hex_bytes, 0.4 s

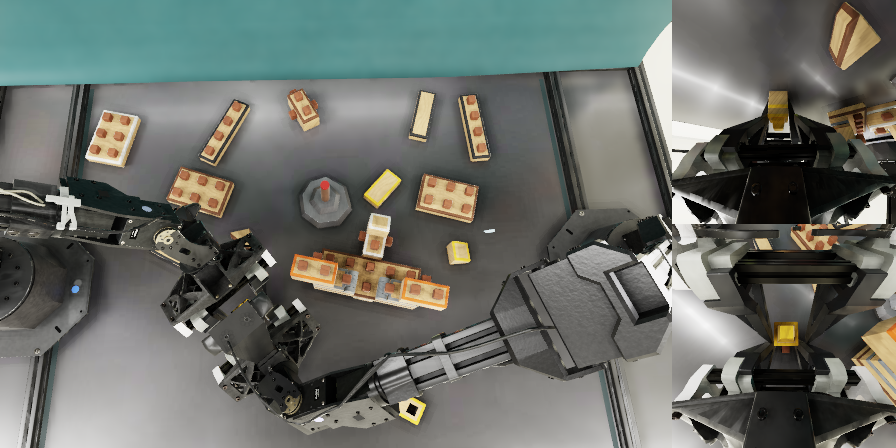R -119 688 55, -45 72 54, 76 -2 65, 30. L -125 652 69, 30 89 -35, 75 1 67, 44. Camera 704, 1 96 29, 100 -1 0

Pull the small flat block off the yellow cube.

7FA805802800800800FFF8097FD80180380081BFFF
